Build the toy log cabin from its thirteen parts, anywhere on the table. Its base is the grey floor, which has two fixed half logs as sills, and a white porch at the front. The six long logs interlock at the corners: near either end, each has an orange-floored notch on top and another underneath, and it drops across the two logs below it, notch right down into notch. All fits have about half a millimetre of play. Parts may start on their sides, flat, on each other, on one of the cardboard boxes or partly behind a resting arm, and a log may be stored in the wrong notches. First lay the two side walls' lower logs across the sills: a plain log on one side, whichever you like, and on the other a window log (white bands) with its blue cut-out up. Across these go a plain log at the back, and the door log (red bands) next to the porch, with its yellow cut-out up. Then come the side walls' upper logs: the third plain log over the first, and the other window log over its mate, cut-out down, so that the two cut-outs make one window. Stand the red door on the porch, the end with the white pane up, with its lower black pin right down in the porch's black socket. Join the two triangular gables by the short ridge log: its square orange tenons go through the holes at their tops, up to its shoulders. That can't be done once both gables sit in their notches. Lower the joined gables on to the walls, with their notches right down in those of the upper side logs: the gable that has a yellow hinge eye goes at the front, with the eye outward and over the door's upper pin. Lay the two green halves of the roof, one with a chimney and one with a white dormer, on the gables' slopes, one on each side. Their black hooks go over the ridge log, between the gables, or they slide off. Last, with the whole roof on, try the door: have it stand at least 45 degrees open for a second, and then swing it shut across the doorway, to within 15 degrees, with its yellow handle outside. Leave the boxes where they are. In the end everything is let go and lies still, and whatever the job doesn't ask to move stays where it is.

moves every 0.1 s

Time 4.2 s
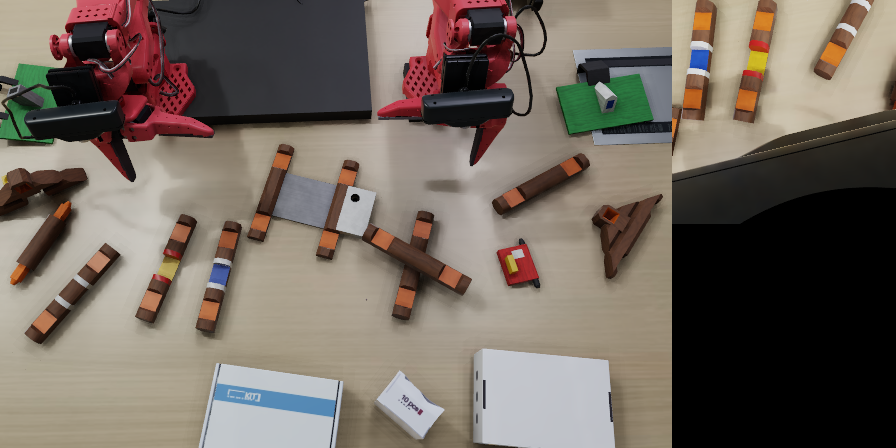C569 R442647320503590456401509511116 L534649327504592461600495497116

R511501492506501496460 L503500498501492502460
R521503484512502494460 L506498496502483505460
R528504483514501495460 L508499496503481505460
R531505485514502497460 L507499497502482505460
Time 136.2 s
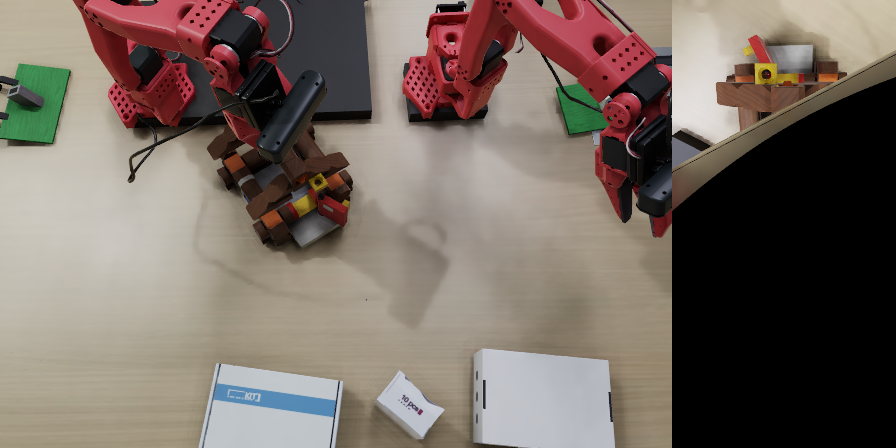C569 R482635325506600495415502447019 L577638304531588465441547566031

L518505529506483508500
L517506530506483508500
L515507530505483508500
L512508530504482508500
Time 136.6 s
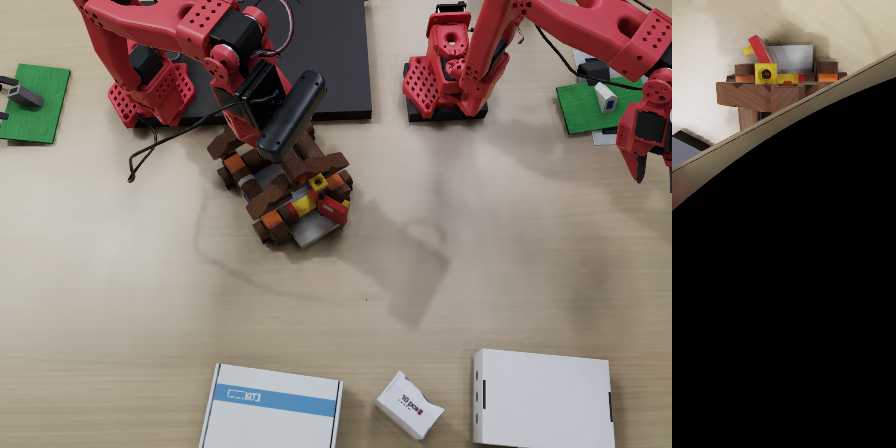C569 R482635325506600495415502447019 L583639315529593478424537554031

L511508530504482509500
L509509531504483509500
L507509531503483508500
L504510531503482509500
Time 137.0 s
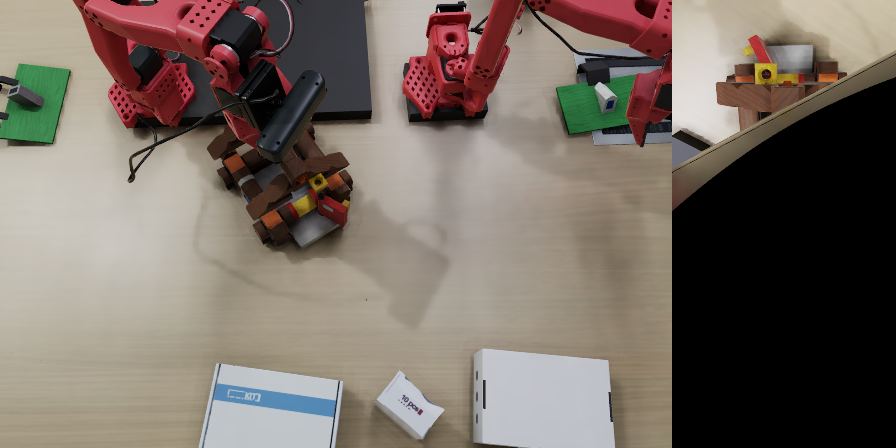C569 R482635325506600495415502447019 L587642329523597490408525531031

L502511531503482510500
L500510530503483510500
L499509529502483510500
L500506517501490506500
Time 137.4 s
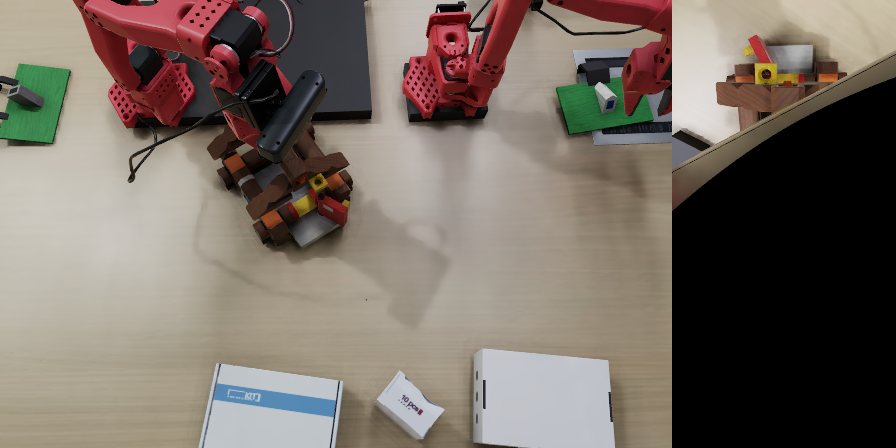C569 R482635325506600495415502447019 L588645341512599498401512509031

L499505514501491505500
L497506517501489506500
L497507519501489506500
L498505509500494504500
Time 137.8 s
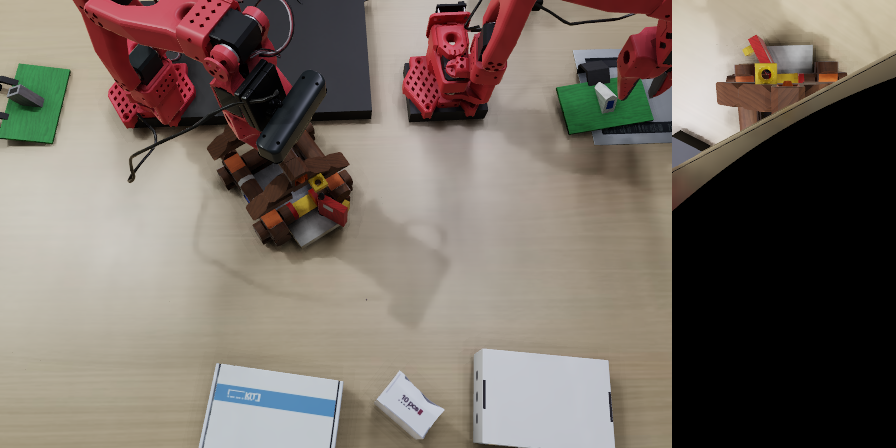C569 R482635325506600495415502447019 L587646348507600499400507496031

L497505507500495504500
L497505508500494504500
L497504509500494504500
L497504507500495504500
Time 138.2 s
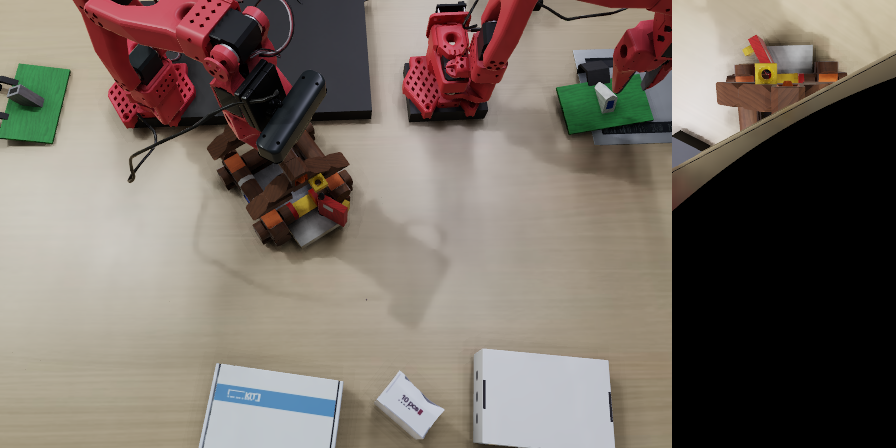C569 R482635325506600495415502447019 L586647351503600500401503489031

L497504507500495504500
L498504507500495503500
L498504507500495503500
L498503504500497503500
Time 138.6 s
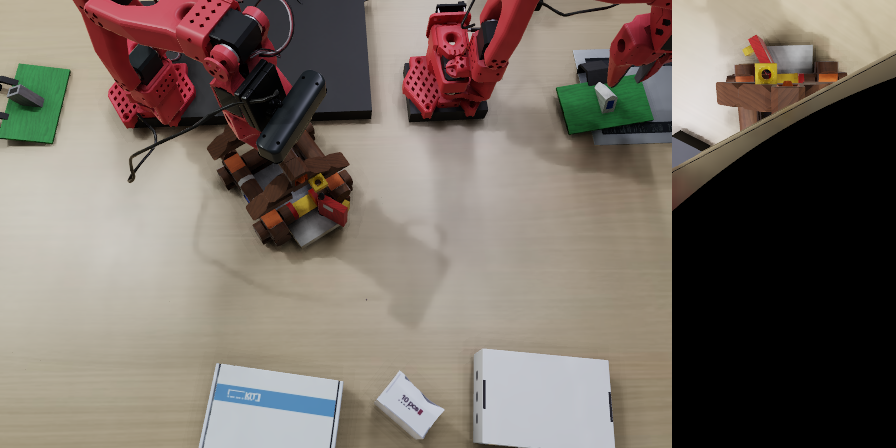C569 R482635325506600495415502447019 L586648354500600500401500483031

L499503501
L500502500
hold
L499502500
